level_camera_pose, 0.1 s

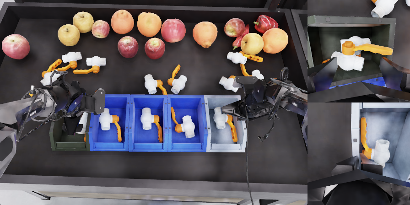R 283 772 367, 0 99 14, -100 0 1, 3. L -239 753 371, -15 95 26, 2 -26 97, 80. Camera 845, 1 88 48, 100 -1 0
R571693342500599514400500501003 L440688343485595526502474597080

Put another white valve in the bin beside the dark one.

R571693343500599516400500500000 L441682356487595529475468592085
